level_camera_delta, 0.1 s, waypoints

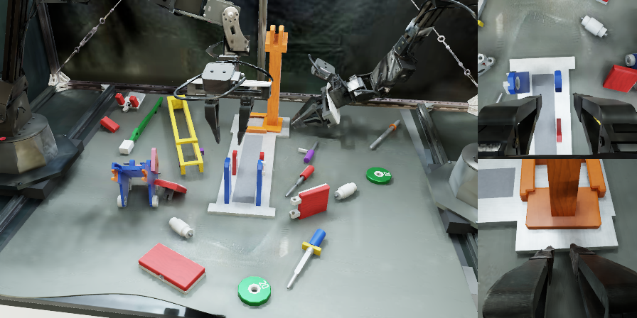R 141 563 996, -85 51 10, 13 1 99, 11. L -18 453 739, -4 94 -33, -99 2 16, 33. Camera 587, 0 56 83, 100 0 0

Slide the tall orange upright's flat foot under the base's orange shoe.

R498498505501500497499 L500501500500501502501
